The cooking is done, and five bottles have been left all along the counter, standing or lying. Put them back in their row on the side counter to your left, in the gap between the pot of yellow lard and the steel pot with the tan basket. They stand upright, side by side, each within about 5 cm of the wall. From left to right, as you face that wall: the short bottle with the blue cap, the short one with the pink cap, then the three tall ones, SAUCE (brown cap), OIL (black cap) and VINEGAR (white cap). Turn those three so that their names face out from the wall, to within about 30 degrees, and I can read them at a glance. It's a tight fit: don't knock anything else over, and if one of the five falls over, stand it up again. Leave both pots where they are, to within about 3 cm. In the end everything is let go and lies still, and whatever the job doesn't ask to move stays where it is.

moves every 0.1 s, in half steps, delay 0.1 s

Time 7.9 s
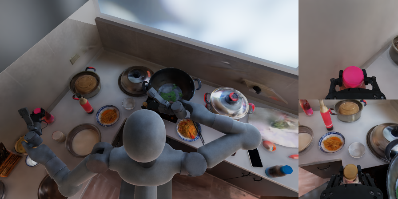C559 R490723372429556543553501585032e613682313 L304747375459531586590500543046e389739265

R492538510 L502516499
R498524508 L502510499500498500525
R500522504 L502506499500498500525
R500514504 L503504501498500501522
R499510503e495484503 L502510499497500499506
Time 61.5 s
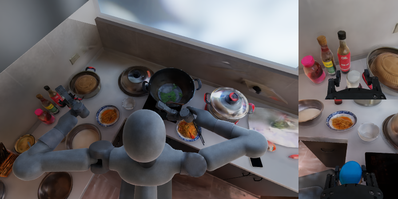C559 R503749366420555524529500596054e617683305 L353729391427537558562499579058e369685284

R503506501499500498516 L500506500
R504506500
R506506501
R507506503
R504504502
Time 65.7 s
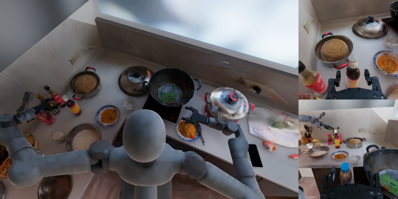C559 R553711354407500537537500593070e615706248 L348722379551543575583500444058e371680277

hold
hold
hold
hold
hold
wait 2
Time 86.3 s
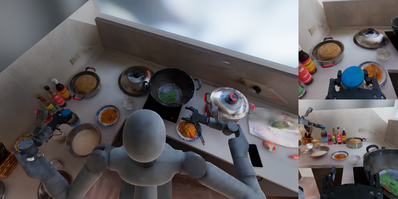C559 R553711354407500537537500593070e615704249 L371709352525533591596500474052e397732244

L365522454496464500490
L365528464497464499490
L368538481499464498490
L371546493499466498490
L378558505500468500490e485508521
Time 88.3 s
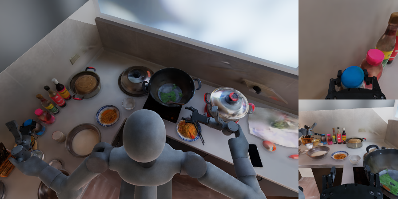C559 R553711354407500537537500593070e615704249 L295749354459534585590500543053e389736258

L500504500498500501515
L500506500
L499506498
L501508497
L499506498
L500504500
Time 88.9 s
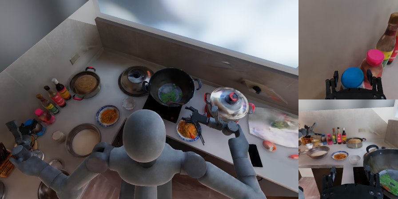C559 R553711354407500537537500593070e615704249 L295749354460534585590500543069e389736258

hold
hold
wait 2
L504494491
L508488483
L515472467
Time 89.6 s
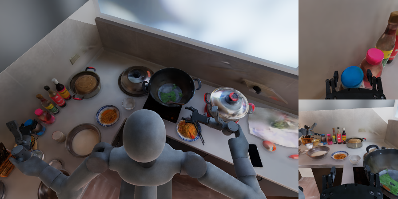C559 R553711354407500537537500593070e615704249 L296748353459534585590501543069e390736256

L521460458
L520444471501498506500
L517434489502496511500
L524426527499494513500
L532424555496492512500
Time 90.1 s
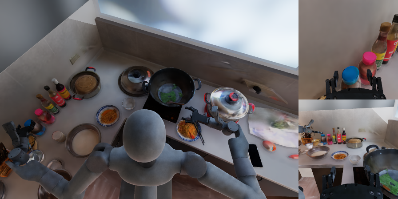C559 R553711354407500537537500593070e615704249 L300735348454533582588505547069e393736253

L554434575493496504500
L569452577491498496500
L578466572489500493500
L583472568489502490500
L575480557491502489500
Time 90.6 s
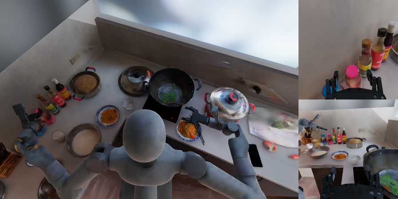C559 R553711354407500537537500593070e615704249 L317725366453544576587508549069e389736260

L566482546495500492500
L551486532497500495500
L539488525498502497500
L534496517495500496500
L537498517495500496500
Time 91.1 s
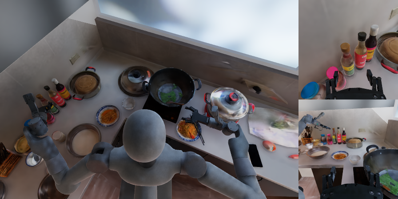C559 R553711354407500537537500593070e615704249 L330723373456550574587504549069e385735267

L540498520495500496500
L544496522495500496500e483476503
L547496522495500496500e484480508
L548496520495500496500
L553494521497500495500
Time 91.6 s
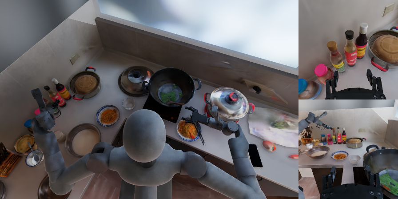C559 R553711354407500537537500593070e615704249 L341723378457556571587502550069e381729267

L560492524498500497500e478460499
L557492523498500497500e474446493
L553500517496500498500
L538498512
L530498510497500499500e486464497
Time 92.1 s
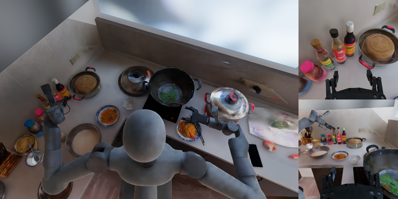C559 R553711354407500537537500593070e615704249 L354721383459558570586500551069e377721268

L515500505e490468495
L506500501
hold
hold
hold
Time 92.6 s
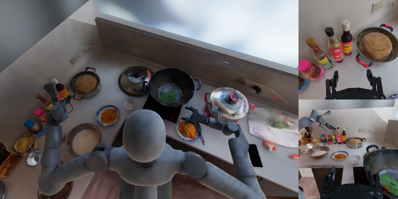C559 R553711354407500537537500593070e615704249 L356722384459559569586501551069e375718268

hold
hold
hold
hold
hold
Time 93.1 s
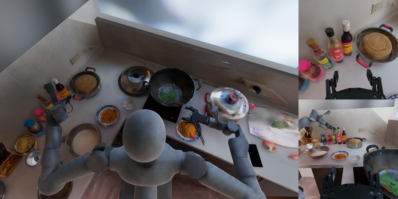C559 R553711354407500537537500593070e615704249 L356721384459559569586500551069e375718268

hold
hold
hold
hold
hold
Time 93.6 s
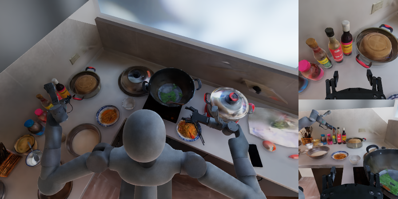C559 R553711354407500537537500593070e615704249 L356721384459559569586500551069e375718268

done
